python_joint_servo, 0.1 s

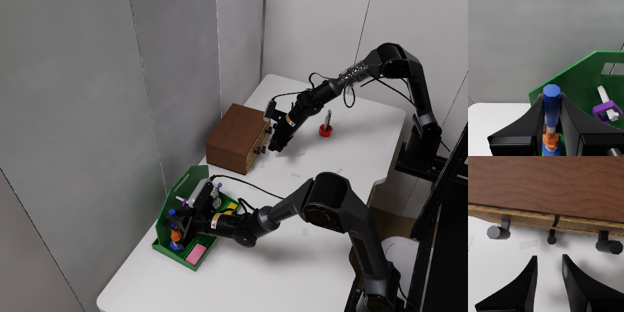R joints 26 118 -74 -19 25 29, 438 -125 68, 43 9 -90, 20 -98 0, 28. L joints 3 117 -56 0 -40 0, 533 331 159, 96 4 -29, 5 -100 0, 16. Camera 95 842 1046, 32 -63 -71, -89 -45 0
right.servo_j([0.447, 2.067, -1.295, -0.327, 0.435, 0.508])
right.gripper.move(0.028)
left.servo_j([0.044, 2.047, -0.981, 0.003, -0.703, 0.003])
left.gripper.move(0.016)

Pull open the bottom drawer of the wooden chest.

right.servo_j([0.443, 2.074, -1.300, -0.318, 0.431, 0.493])
left.servo_j([0.044, 2.047, -0.982, 0.003, -0.704, 0.003])
left.gripper.move(0.001)
